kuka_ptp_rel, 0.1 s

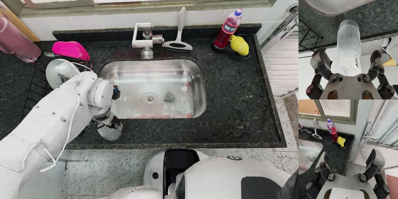R joints -81 -42 122 -130 -27 2 63, 459 -358 456, 94 22 -25, 24 -97 2, 120. L joints 88 37 -84 -120 -34 5 -76, 242 397 300, -24 8 -97, -26 -97 -1, 120. Camera 144 200 924, 32 4 -95, 1 -100 -4

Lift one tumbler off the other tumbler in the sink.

L: PTP_REL {A1 0.91, A2 1.02, A3 1.09, A4 -0.34, A5 -0.50, A6 -0.63, A7 2.30}
